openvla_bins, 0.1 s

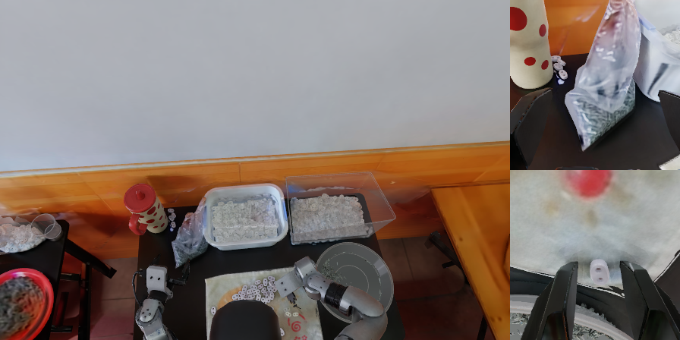R 153 343 1028, 10 47 88, -42 -78 47, 29. L -234 259 954, 19 -67 72, 98 14 -13, 82. Camera 1076, 1 -49 -87

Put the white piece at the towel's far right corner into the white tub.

128 128 128 128 128 128 91 128 128 128 128 128 128 255
